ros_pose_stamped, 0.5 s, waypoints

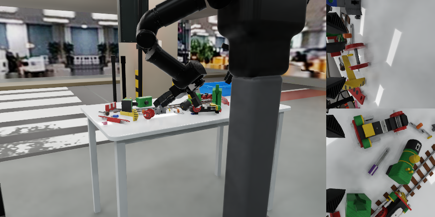R 337 -156 169, 32 30 -90, 79 -61 8, 83. L 342 278 69, 56 53 -64, -55 81 19, 72. Camera -729 828 344, 86 -46 -23, -47 -88 0
right_pose: {position: {x: 0.3369, y: -0.1561, z: 0.1685}, orientation: {x: -0.870, y: -0.439, z: -0.215, w: 0.064}}
right_gripper: {position: 0.0831}
left_pose: {position: {x: 0.3423, y: 0.2784, z: 0.0689}, orientation: {x: -0.228, y: 0.876, z: 0.203, w: 0.373}}
left_gripper: {position: 0.0719}

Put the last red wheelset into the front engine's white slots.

right_pose: {position: {x: 0.3367, y: -0.1562, z: 0.1684}, orientation: {x: -0.870, y: -0.439, z: -0.215, w: 0.065}}
right_gripper: {position: 0.0830}
left_pose: {position: {x: 0.3389, y: 0.2785, z: 0.0599}, orientation: {x: -0.328, y: 0.841, z: 0.162, w: 0.399}}
left_gripper: {position: 0.0721}
